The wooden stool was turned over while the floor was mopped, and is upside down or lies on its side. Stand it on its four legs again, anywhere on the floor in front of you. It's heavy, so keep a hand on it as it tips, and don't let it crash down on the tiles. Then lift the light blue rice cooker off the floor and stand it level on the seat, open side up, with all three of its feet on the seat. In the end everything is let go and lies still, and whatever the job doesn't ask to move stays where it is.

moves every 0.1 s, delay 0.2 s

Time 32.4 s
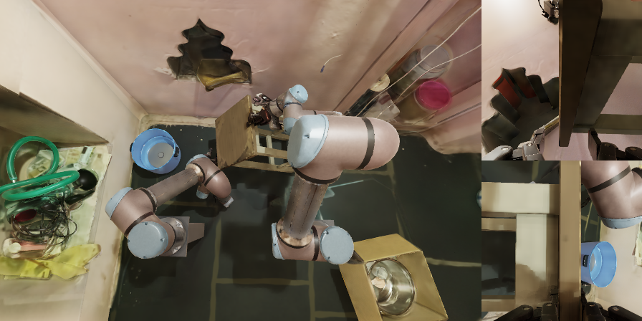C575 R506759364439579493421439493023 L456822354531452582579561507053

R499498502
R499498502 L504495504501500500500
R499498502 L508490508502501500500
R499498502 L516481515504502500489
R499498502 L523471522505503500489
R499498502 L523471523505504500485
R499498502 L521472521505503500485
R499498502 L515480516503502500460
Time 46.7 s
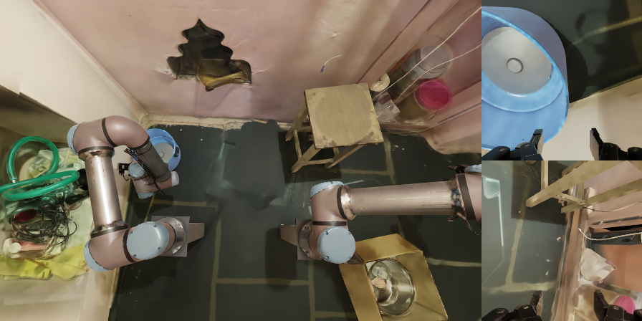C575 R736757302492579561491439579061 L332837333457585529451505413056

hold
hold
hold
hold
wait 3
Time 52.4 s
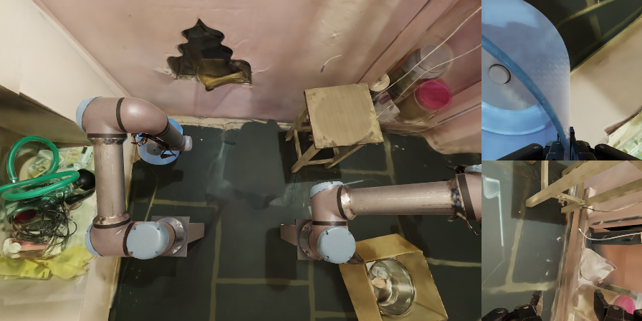C575 R736757302492579561491439579061 L344817362436576493454454424005

L542384502501509500495
L547386502501510500495
L553389501501512500495
L557392501501513500495
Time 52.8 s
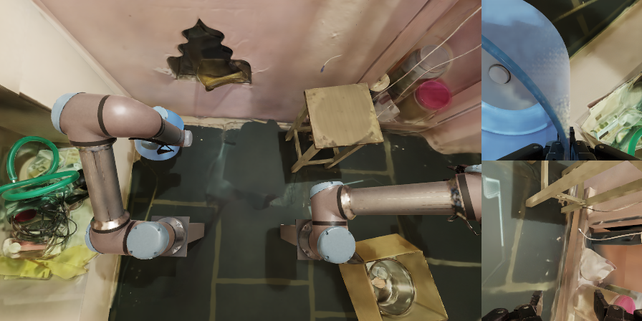C575 R736757302492579561491439579061 L352789363435576497450454427005

L559399501501513500495
L560405501501513500495
L555418501501512500495
L550429501501511500495
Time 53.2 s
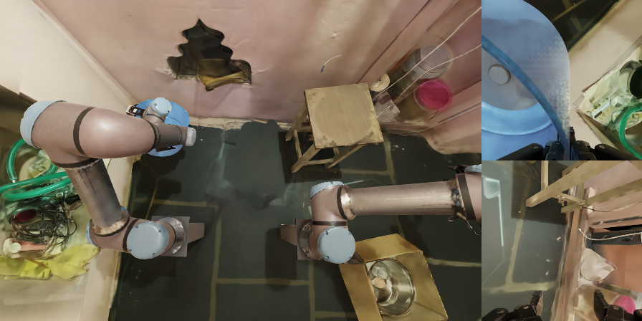C575 R736757302492579561491439579061 L365764363435576504442454432005

L539445501501509500495
L531457501501507500495
L520471501501504500495
L512482501
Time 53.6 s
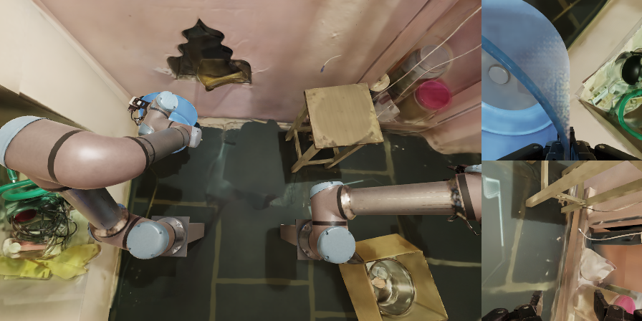C575 R736757302492579561491439579061 L378746364436576510436454438005

L507489501
L503493501
L502495501
L501496501
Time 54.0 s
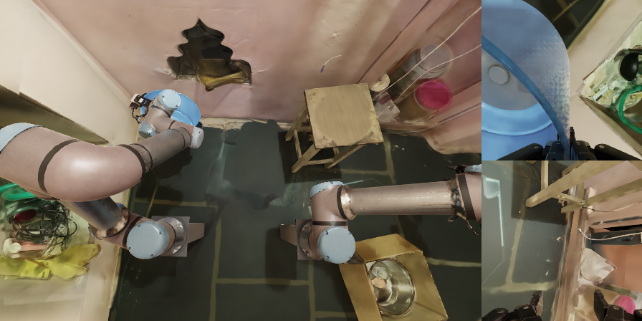C575 R736757302492579561491439579061 L381742363436576511435454440005

L501497502
L500498501
hold
hold
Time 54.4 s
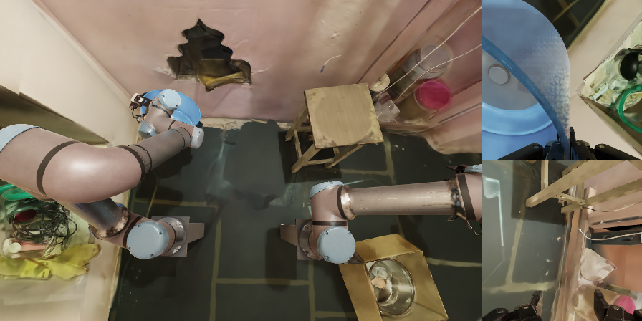C575 R736757302492579561491439579061 L382741364436576512435455439005

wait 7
L504496500499501500495
L508492500499502500495
L518482500499504500495
L527472502500506500495
L541459502500509500495
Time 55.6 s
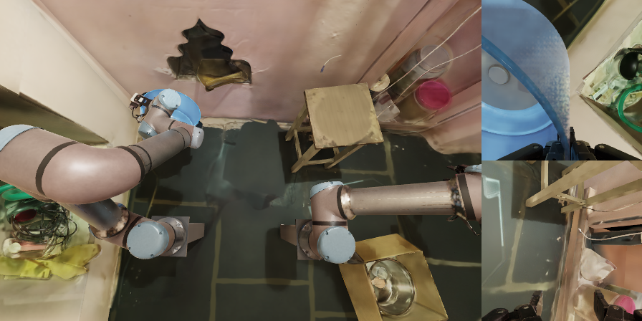C575 R736757302492579561491439579061 L382740364436576512434454440005

L551449502501511500495
L565438503501514500495
L576431503501516500495
L585427503500518500495
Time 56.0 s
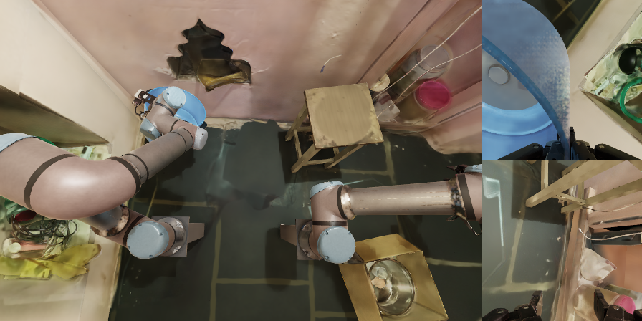C575 R736757302492579561491439579061 L390732364437576516431454444005

L591425502500520500495
L596426502500521500495
L599428502500522499495
L603432502500522499495
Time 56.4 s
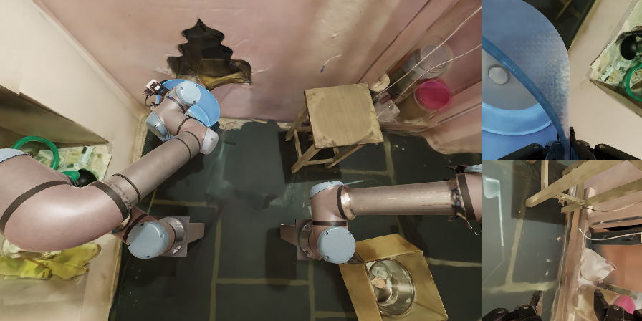C575 R736757302492579561491439579061 L410715365440576525424454455005

L605435501500523499495
L608439501500523499495
L609442501500524500495
L612446501500524500495
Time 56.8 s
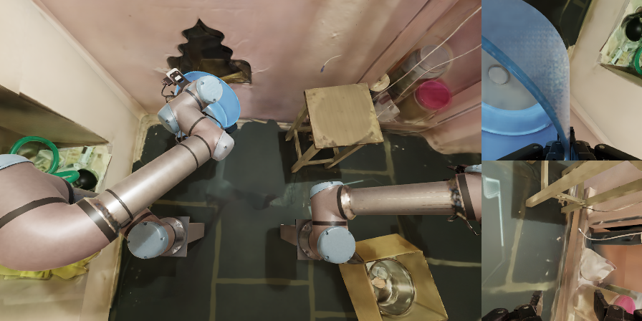C575 R736757302492579561491439579061 L434699365446576536416454470005

L613449501501524500495
L615454501501525500495
L616459501500525500495
L618463501500526500495
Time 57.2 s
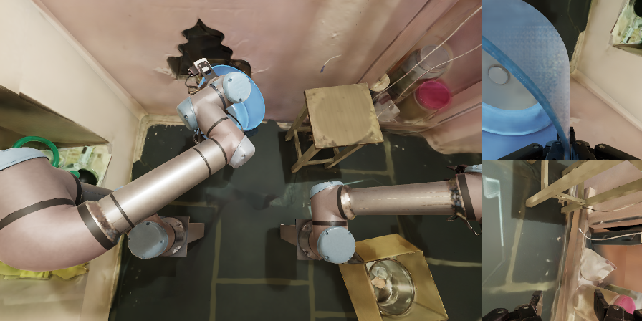C575 R736757302492579561491439579061 L460686366454576546412454487005

L619467501500526500495
L621472501500526500495
L622475501500526499495
L623480501500526499495
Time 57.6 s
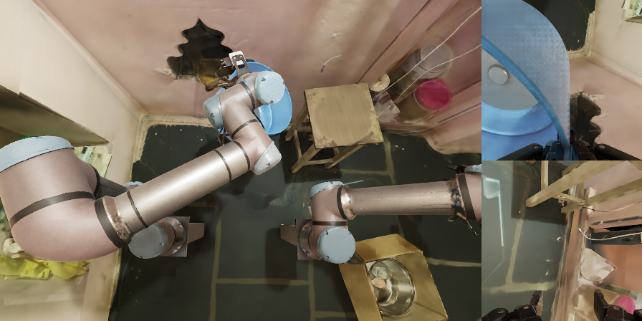C575 R736757302492579561491439579061 L488677366464576554411454506005

L623484501500526499495
L624489500500527500495
L624492500500527500495
L625495500500527500495
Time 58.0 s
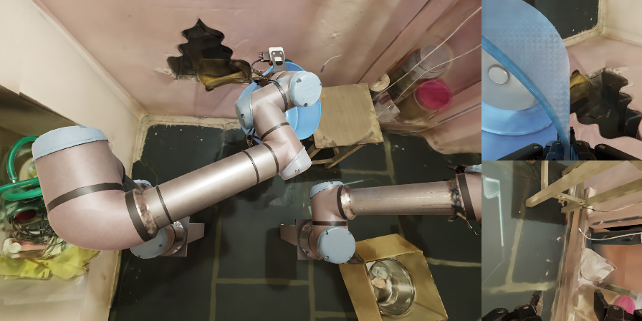C575 R736757302492579561491439579061 L517672367477576561415454525005

L625497500500527499495
L625499500500527499495
L625500500500527499495
L625502500500527499495
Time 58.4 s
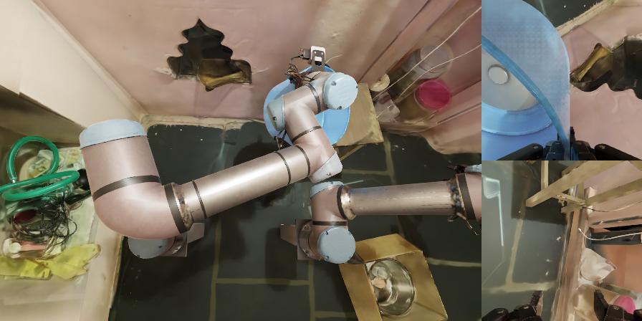C575 R736757302492579561491439579061 L546671367491576564422454543005

L625503500500527499495
L623505500500526499495
L621505500500526499495
L612505499500524500495
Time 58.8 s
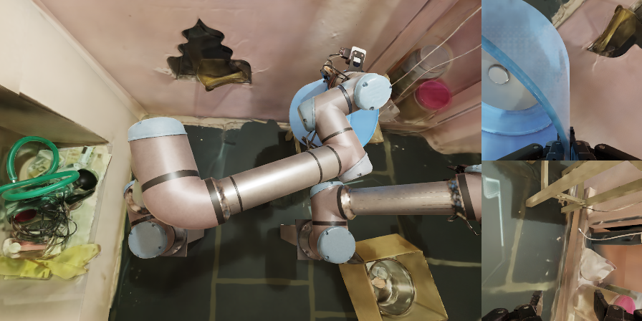C575 R736757302492579561491439579061 L576672368506576564434455560005

L603504499501522500495
L588503498501519500495
L575502498500516500495
L558502498500513499495
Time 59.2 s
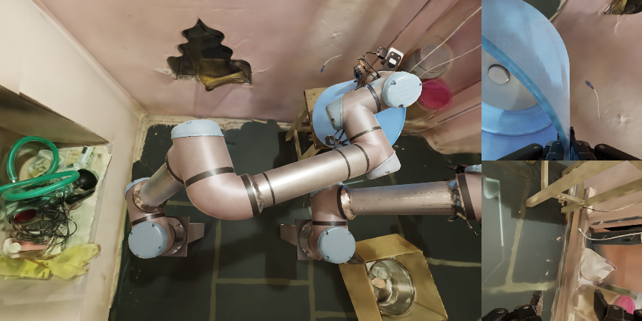C575 R736757302492579561491439579061 L603673368518576562447454572005

L545501498500510499495
L530500498500507499495
L519499498500504499495
L511499498
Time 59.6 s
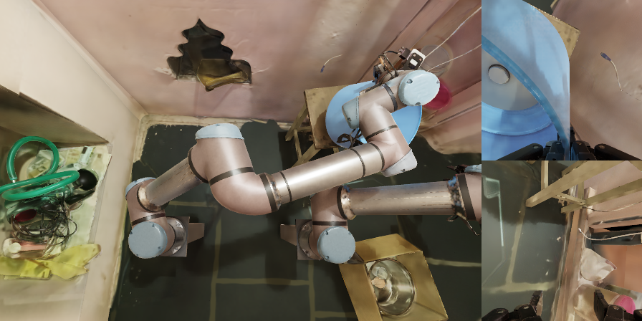C575 R736757302492579561491439579061 L618674368525576560456454577005

L506498498
L504498498
L503498498
L502498498
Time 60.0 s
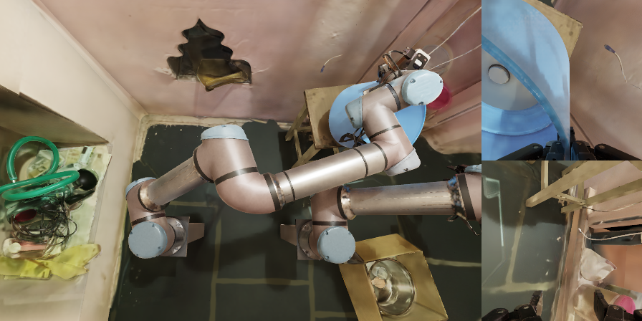C575 R736757302492579561491439579061 L621674368527576559457454578005

L501499498
hold
hold
hold
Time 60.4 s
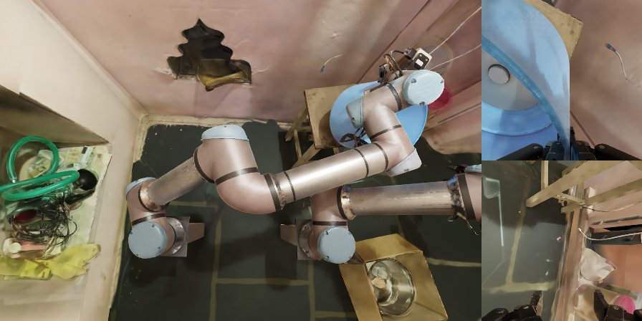C575 R736757302492579561491439579061 L622674368528576559457455578005

L499504501
L499508501
L497511506
L494512510
L491511515
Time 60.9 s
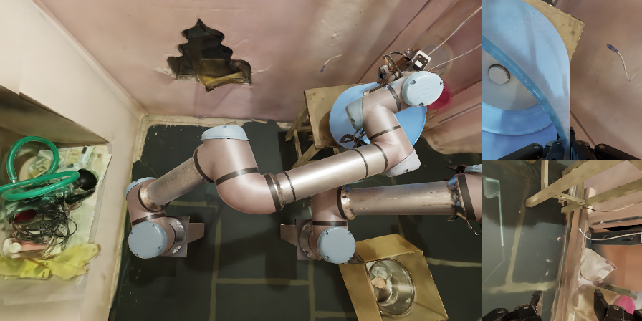C575 R736757302492579561491439579061 L622676367527576559458455578005

L488510520
L487510522498500499495
L487509523496500498495
L486511526493500496495
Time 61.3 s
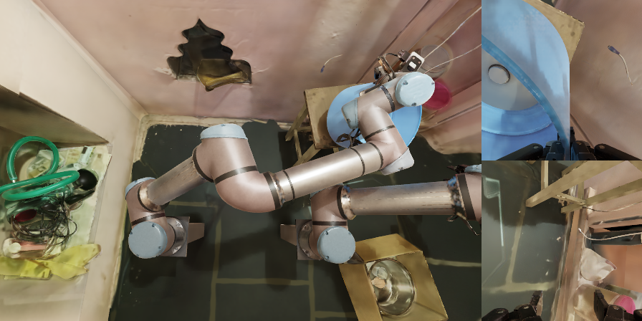C575 R736757302492579561491439579061 L620679370527576559458455578005

L485513527492500495495
L483518531490500494495
L481523534488500494495
L480527535487500493495
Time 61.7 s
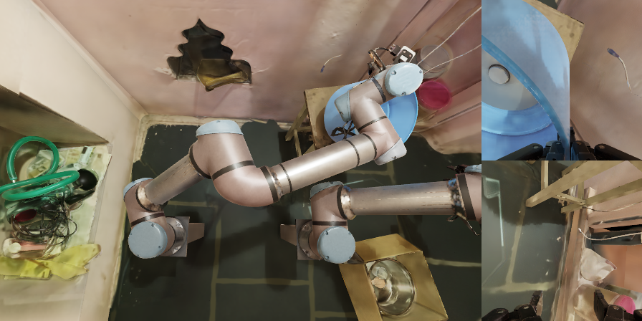C575 R736757302492579561491439579061 L617681376530578555457460581005

L480529536486500493495
L480529536486500493495
L480530537486500493495
L480532536486500493495
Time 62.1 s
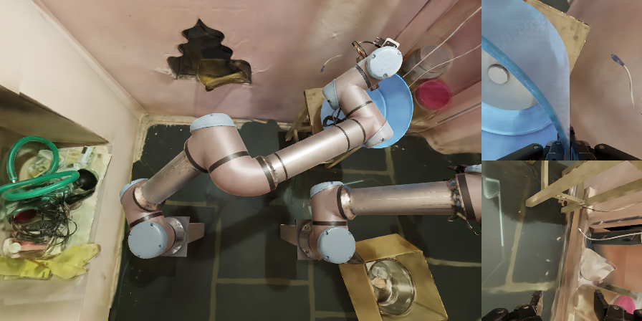C575 R736757302492579561491439579061 L613686384534581547455471584005

L480532535485500493495
L481533533485500493495
L482533532486500493495
L483532529487500493495
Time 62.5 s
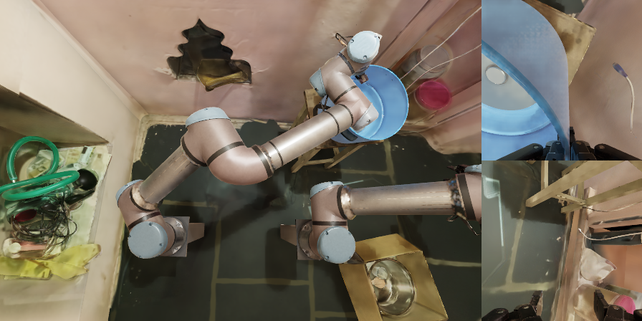C575 R736757302492579561491439579061 L609693392540584537453484587005

L484530527488500494495
L487526522490499495495
L489523519491499496495
L490519515493499497495
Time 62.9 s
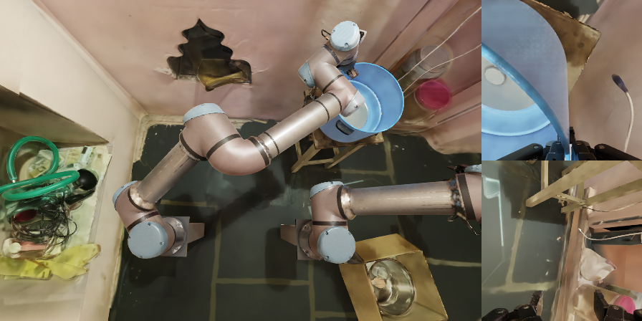C575 R736757302492579561491439579061 L605700399545585528453496588005

L491516513494500497495
L493513510496500498537
L495510507497500499537
L496508505498500500537
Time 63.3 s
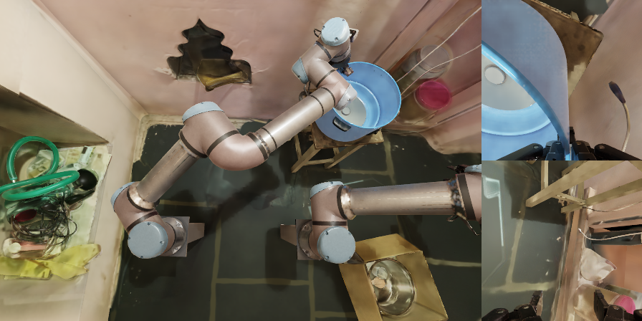C575 R736757302492579561491439579061 L603703402548585523453503588005

L497506504499500500537
L498507502499500501529
L498508501499500501513
L498507501
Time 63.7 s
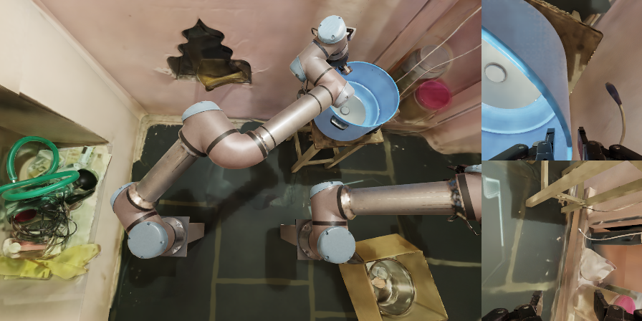C575 R736757302492579561491439579061 L603704403549585522453505588035

L498505501
L499503500
hold
hold
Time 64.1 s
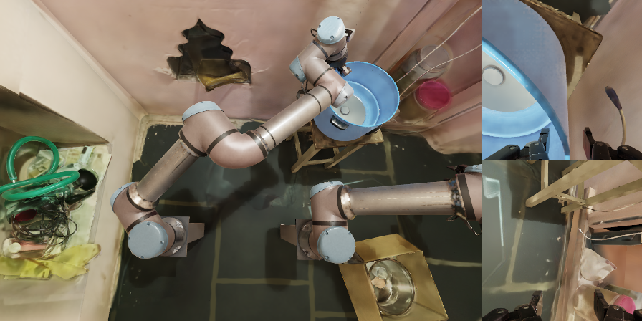C575 R736757302492579561491439579061 L602706404548585521453505588042

hold
hold
hold
hold
L501498500
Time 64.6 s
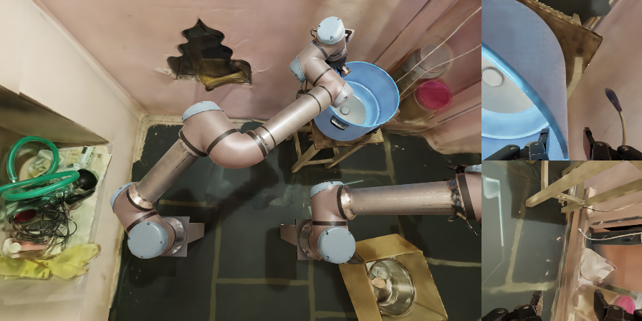C575 R736757302492579561491439579061 L602706404548585521453505588042

L501498500
L501498500
L500498500
L500498500
L500498500
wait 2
L499493499
L497488499
L493473497
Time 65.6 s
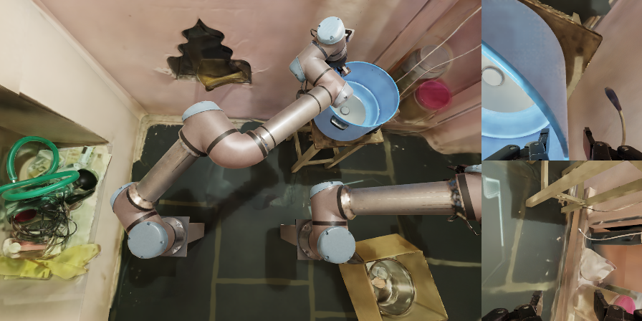C575 R736757302492579561491439579061 L602706404548585521453505588042

L490461495
L481448489500500500505
L473439483500500500505
L463438475500500500513
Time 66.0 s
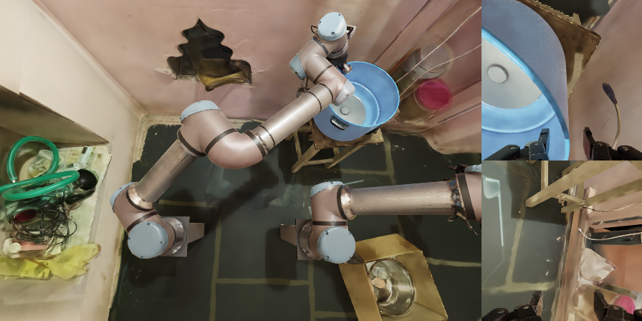C575 R736757302492579561491439579061 L601700403548585521453505588042

L456440469499500501513
L456447468499500501514
L458454469500500500512
L465465475500500500509
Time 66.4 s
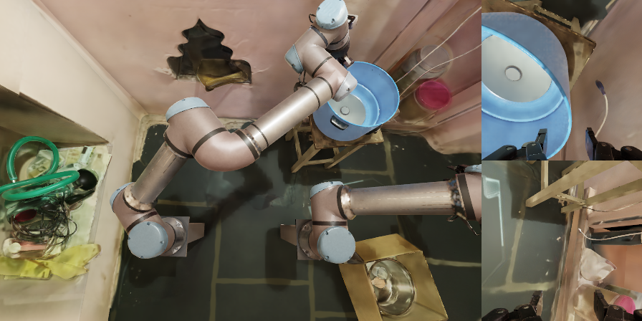C575 R736757302492579561491439579061 L594685397548585521453505588049

L472474480500500500505
L481484487
L488491492
L493496496
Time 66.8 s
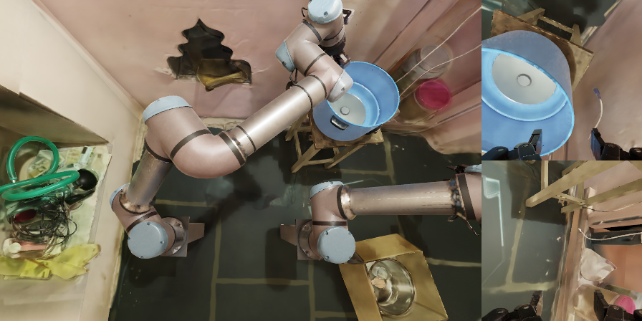C575 R736757302492579561491439579061 L585675391548585521453505588059

L496499499
hold
hold
L500502501
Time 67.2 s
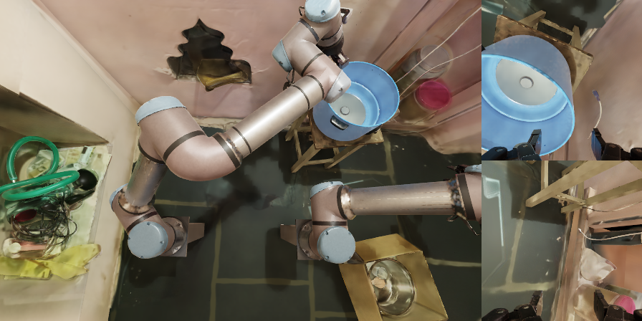C575 R736757302492579561491439579061 L583673389548585521453505588060

L501502501
L501501501
L501501501
L501501500
L501502500
L501502500
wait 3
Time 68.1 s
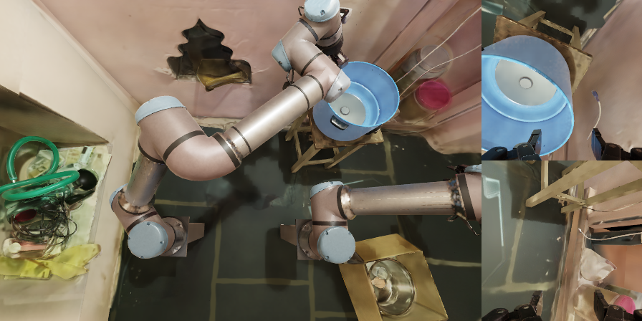C575 R736757302492579561491439579061 L582673390548585521453505588060

hold
hold
hold
hold
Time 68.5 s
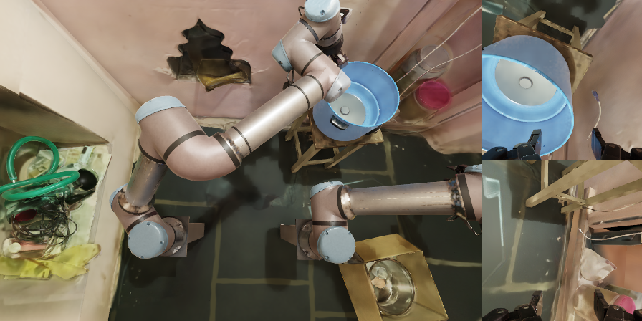C575 R736757302492579561491439579061 L583673390548585521453505588060

hold
hold
hold
hold
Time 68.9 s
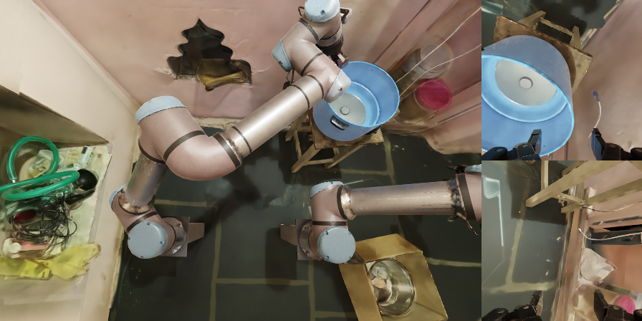C575 R736757302492579561491439579061 L583673390548585521453505588060

hold
hold
hold
hold
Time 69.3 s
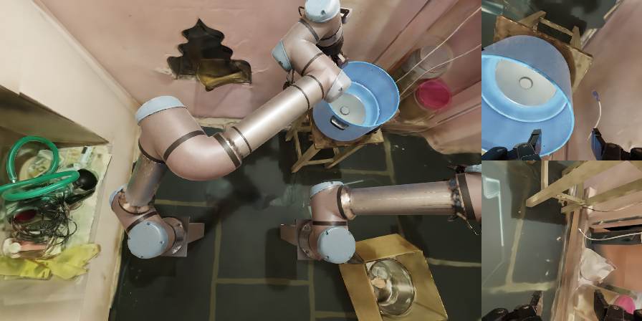C575 R736757302492579561491439579061 L583673389548585521453505588060

done
